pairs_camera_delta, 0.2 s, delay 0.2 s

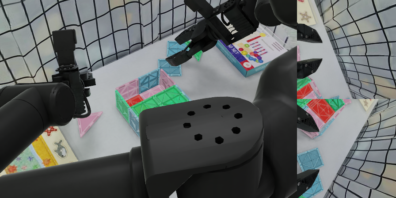R 72 -144 1109, -65 27 71, 33 -73 59, 88. L -188 -53 967, -12 -17 98, 99 -12 10, 40. Camera 872, 0 -64 -77

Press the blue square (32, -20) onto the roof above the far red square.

R: position x=-3 y=-12 z=+12 rotation rx=-1.4 ry=+11.0 rz=+13.1 grip=+1 | L: position x=+0 y=+0 z=+0 rotation rx=+0.0 ry=+0.1 rz=+0.0 grip=-1
